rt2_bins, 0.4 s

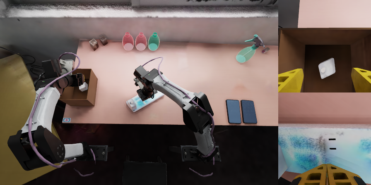R 311 0 50, -11 14 -98, 51 -84 -18, 0. L 391 387 154, 57 1 -82, 2 -100 0, 61. Camera 51 36 852, 34 -1 -94, 0 -100 1

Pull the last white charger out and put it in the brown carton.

0 128 128 128 128 128 128 255 106 101 142 129 131 95 61
